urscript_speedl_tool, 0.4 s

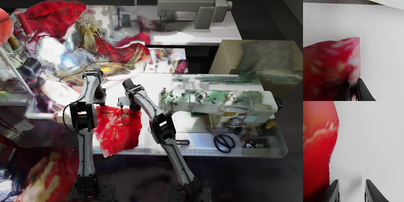R -92 966 614, -7 96 28, -5 -29 96, 29. L -292 946 610, 0 100 -6, -3 6 100, 9. Camera 984, 1 83 56, 100 -1 0

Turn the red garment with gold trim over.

speedl(in_tool([-0.011, -0.026, -0.026, 0.10, -0.04, 0.20]), a=5) # right
rq_move(177) # right
speedl(in_tool([-0.009, 0.010, -0.003, -0.01, 0.01, 0.15]), a=5) # left
rq_move(255) # left
